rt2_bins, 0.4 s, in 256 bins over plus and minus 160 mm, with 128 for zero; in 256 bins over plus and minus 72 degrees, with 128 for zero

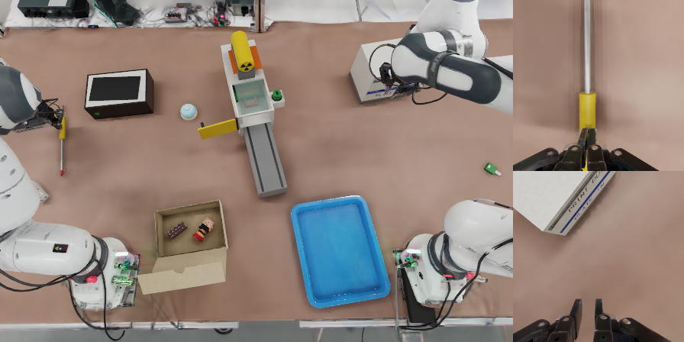R 468 -392 254, 0 0 -100, -61 -79 0, 15. L 496 790 30, 1 0 -100, -22 98 -1, 0. Camera -86 18 1053, 35 1 -94, -1 -100 -1

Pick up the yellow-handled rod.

0 128 128 128 128 128 128 210 130 118 128 128 128 128 255
